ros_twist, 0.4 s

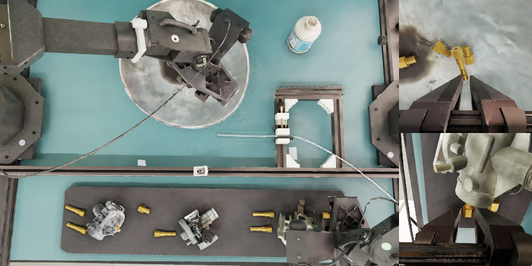R -233 -261 31, 1 -1 -100, 100 1 1, 13. L 72 9 40, -3 -5 -100, -61 -79 6, 7. Camera -164 11 793, 18 1 -98, 2 -100 0

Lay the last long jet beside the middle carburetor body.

right_twist: {linear: {x: 0.000, y: 0.000, z: 0.006}, angular: {x: 0.00, y: 0.00, z: 0.00}}
right_gripper: {position: 0.028}
left_twist: {linear: {x: 0.002, y: -0.002, z: 0.001}, angular: {x: 0.00, y: 0.00, z: 0.00}}
left_gripper: {position: 0.000}
